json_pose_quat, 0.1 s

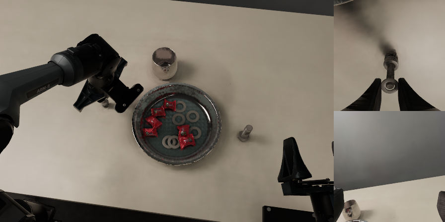R 180 -257 249, 98 20 4, 21 -93 -31, 100. L 322 193 72, 14 21 -97, -86 51 -1, 18. Camera -13 -19 741, 42 6 -91, 13 -99 0
{"right": {"position": [0.180, -0.257, 0.249], "rotation": [0.185, -0.691, 0.038, -0.698], "gripper": 0.100}, "left": {"position": [0.322, 0.193, 0.072], "rotation": [0.112, -0.491, 0.862, 0.056], "gripper": 0.018}}

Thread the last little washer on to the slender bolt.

{"left": {"position": [0.317, 0.185, 0.088], "gripper": 0.012}}
